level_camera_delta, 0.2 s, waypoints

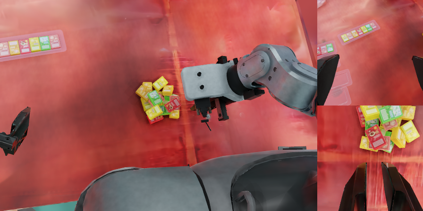R 213 656 218, -38 92 -6, -16 0 99, 15. L -93 527 154, 27 59 76, 96 -7 -29, 82. Camera 696, 21 93 29, 98 -22 0

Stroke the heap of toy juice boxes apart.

R503517496500495495499
